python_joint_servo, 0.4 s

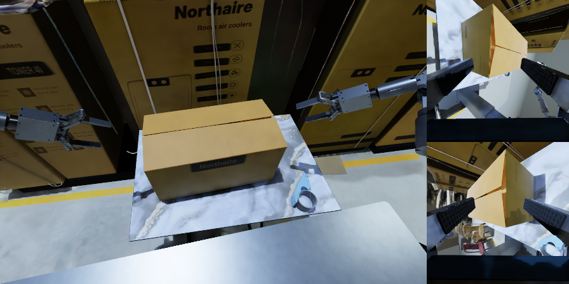R joints 137 -45 -85 -52 82 103 -4, 540 -445 353, 37 72 -59, -1 -63 -77, 93. L joints -123 -69 100 -92 -73 93 -36, 545 249 380, 18 -76 -62, 9 -62 78, 92. Torso joints 147. Base. Head -12 52. Camera 51 -12 893, 61 -12 -78, -20 -98 0
right.servo_j([2.384, -0.779, -1.487, -0.908, 1.435, 1.796, -0.063])
right.gripper.move(0.093)
left.servo_j([-2.154, -1.198, 1.737, -1.614, -1.267, 1.621, -0.630])
left.gripper.move(0.092)
torso.move(0.147)
base.move(0.000, 0.000, 0.000)
head.move(-0.201, 0.900)

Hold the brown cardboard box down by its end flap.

right.servo_j([2.299, -0.914, -1.381, -0.713, 1.523, 1.604, -0.038])
left.servo_j([-2.059, -1.363, 1.647, -1.356, -1.344, 1.414, -0.337])
head.move(-0.200, 0.898)
